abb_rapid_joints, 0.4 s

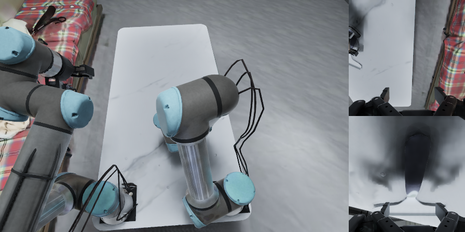R joints 110 -61 137 -200 -129 43, 483 -112 39, 63 -44 -65, 57 82 0, 88. L joints 72 -127 111 -104 -81 -16, 378 307 433, 51 0 -86, 0 100 0, 88. Camera -138 -11 961, 52 -3 -85, -7 -100 -1
T_ROB_R: MoveAbsJ [109.8,-60.8,136.7,-200.1,-128.9,42.6], vmax, fine, tool0;
T_ROB_R: g_MoveTo 87.6;
T_ROB_L: MoveAbsJ [71.8,-126.7,110.8,-103.6,-81.0,-16.2], vmax, fine, tool0;
T_ROB_L: g_MoveTo 87.6;

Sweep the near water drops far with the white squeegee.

T_ROB_R: MoveAbsJ [110.0,-60.5,136.8,-200.4,-129.0,42.7], vmax, fine, tool0;
T_ROB_R: g_MoveTo 85.0;
